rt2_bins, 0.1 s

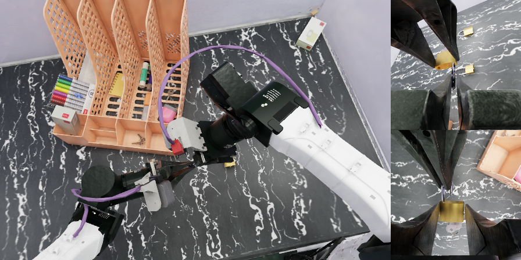R 295 -49 167, -7 61 -79, 100 9 -2, 37. L 278 -14 157, 9 -100 -4, -92 -6 -39, 5. Camera 146 -3 753, 34 -6 -94, -20 -98 -1

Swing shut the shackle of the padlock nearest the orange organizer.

0 128 128 128 128 128 128 255 128 128 128 133 87 126 255
